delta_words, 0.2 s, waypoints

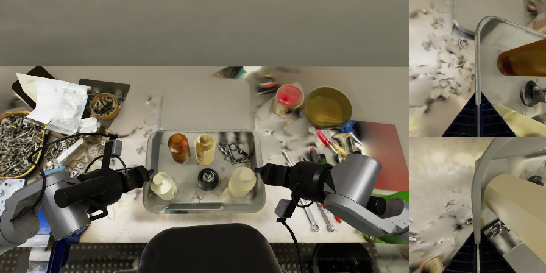R 158 719 167, -46 85 25, -88 -47 0, 5. L -162 719 166, 42 79 46, 88 -47 1, 5. Camera 866, 0 93 36, 100 0 0

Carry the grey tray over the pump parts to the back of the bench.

R up 12 away 14 tipaway 1 close 5 L left 1 up 13 away 13 tipaway 1 close 5
